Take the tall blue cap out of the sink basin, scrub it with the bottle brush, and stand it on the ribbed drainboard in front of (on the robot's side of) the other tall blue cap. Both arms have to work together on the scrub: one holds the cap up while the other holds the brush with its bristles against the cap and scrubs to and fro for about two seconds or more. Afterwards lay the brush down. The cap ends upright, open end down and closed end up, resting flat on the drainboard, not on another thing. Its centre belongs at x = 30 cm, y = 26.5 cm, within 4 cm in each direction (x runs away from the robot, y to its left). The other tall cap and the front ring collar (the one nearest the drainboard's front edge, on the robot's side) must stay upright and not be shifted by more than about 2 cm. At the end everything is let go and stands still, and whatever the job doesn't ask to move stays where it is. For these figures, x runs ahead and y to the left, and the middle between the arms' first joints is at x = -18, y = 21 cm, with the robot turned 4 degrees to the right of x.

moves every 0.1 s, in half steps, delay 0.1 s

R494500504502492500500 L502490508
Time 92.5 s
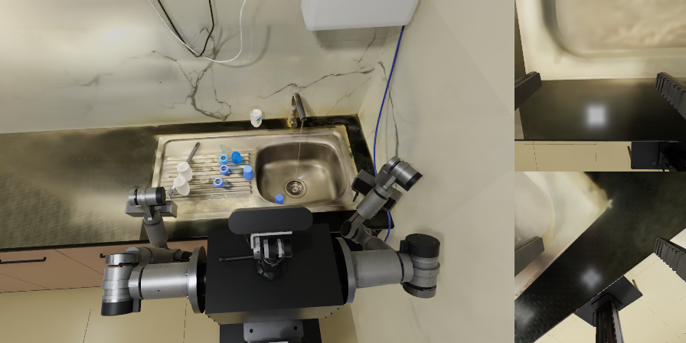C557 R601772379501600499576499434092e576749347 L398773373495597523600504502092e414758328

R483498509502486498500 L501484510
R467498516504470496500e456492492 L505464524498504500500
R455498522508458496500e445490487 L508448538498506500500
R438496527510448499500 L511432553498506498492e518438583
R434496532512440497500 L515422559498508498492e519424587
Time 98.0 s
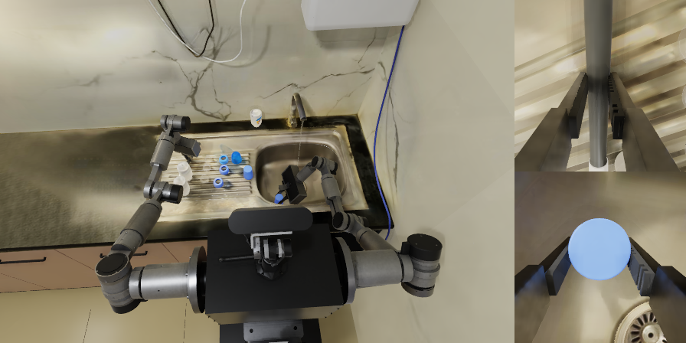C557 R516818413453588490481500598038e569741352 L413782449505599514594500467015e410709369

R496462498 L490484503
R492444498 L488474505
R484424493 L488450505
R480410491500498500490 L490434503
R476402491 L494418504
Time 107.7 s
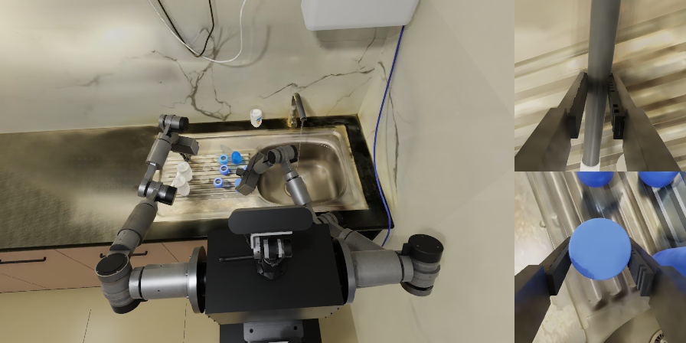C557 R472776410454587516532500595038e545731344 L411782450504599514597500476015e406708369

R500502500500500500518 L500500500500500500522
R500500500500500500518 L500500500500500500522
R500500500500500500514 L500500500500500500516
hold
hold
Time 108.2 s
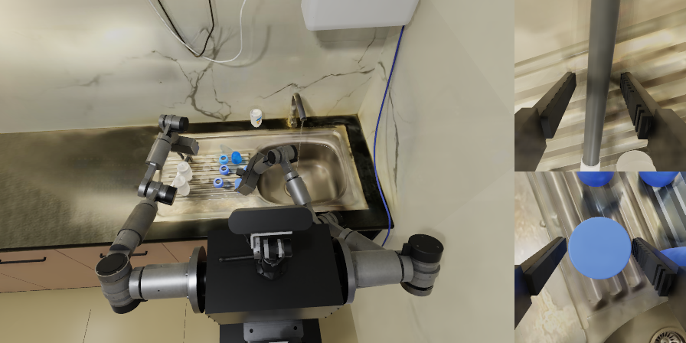C557 R472776410454587516532500595055e545731344 L411782450504599514597500476036e406708369

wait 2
R504492498 L500490500
R508484496 L500480500
R518468495 L500462500
R526452493 L500446500
R527448491 L500440502
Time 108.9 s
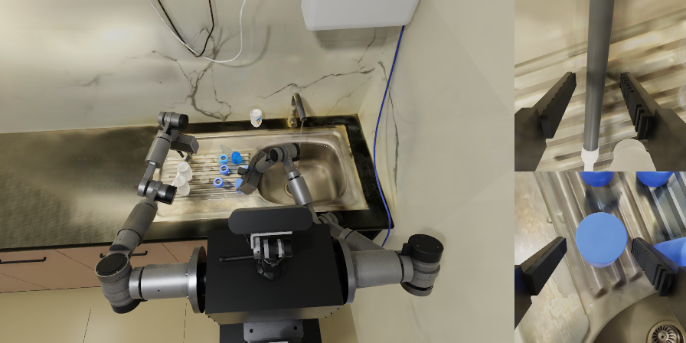C557 R474771409454587515531500595055e545731344 L411777449503599514597500475036e405707369

R527450491 L500440500
R520462493e511496517 L500454500
R512478497e513498517 L500474500
R506490500 L500488500
hold
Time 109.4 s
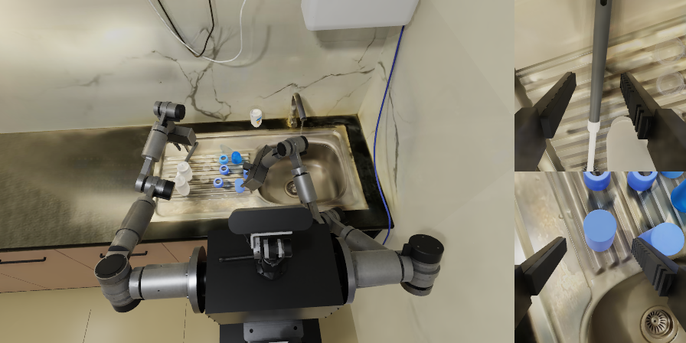C557 R480761408454587515532500595055e547731346 L411765450503599514597501475036e405702370

hold
hold
hold
hold
hold
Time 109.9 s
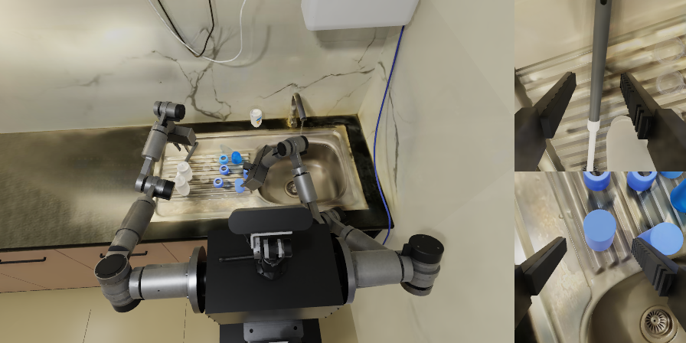C557 R480761408454587515532500595055e547731346 L411765450503599514597501475036e405702370

hold
hold
hold
hold
hold
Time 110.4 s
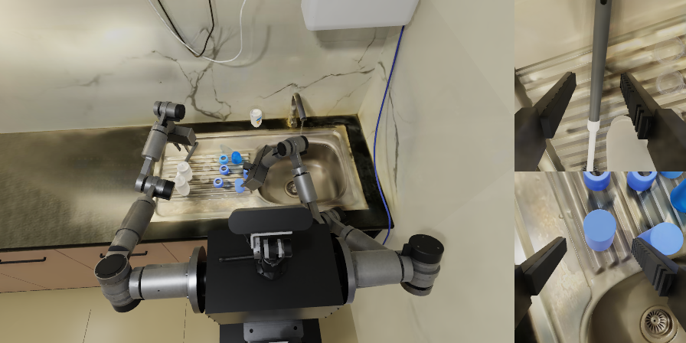C557 R480761408454587515532500595055e547731346 L411765449503599514597500475036e405702370

hold
hold
hold
hold
hold
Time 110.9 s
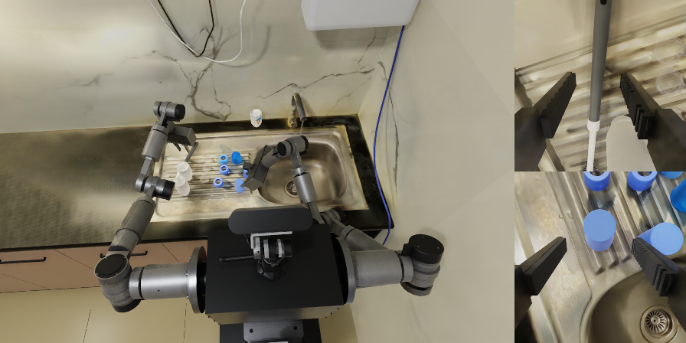C557 R480761408454587515532500595055e547731346 L411765449503599514597500475036e405702370

done
